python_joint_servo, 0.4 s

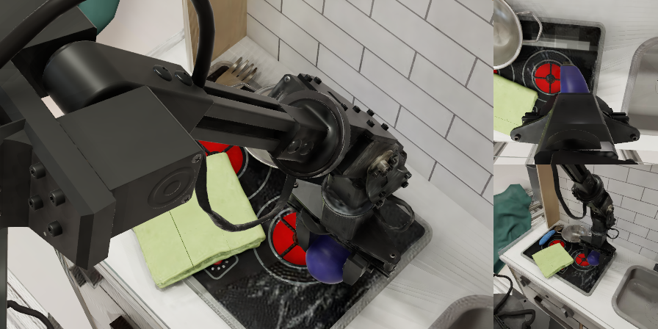R joints -6 16 33 1 40 -12, 276 -29 59, 0 0 -100, 10 -100 0, 36. Camera 38 -175 649, 35 37 -86, 72 -69 0
arm.servo_j([-0.111, 0.283, 0.581, 0.015, 0.700, -0.218])
arm.gripper.move(0.036)

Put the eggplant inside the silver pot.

arm.servo_j([-0.111, 0.272, 0.580, 0.013, 0.713, -0.208])
arm.gripper.move(0.000)
